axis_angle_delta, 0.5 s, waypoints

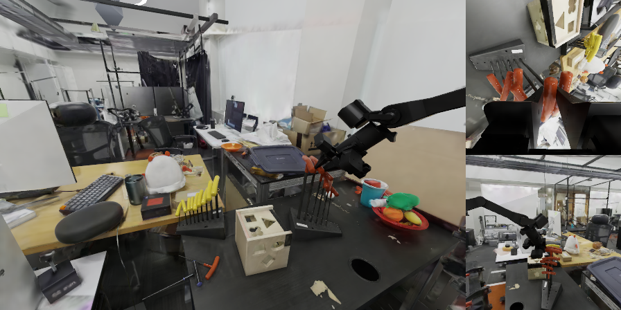R 543 -51 291, 61 15 -78, 58 59 56, 15. Camera 327 526 539, 71 -61 -35, -65 -76 1

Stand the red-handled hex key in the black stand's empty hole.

position: 0.0 0.0 -1.0; rotation: -0.90 -0.43 -0.07 0.4; gripper: 0.0
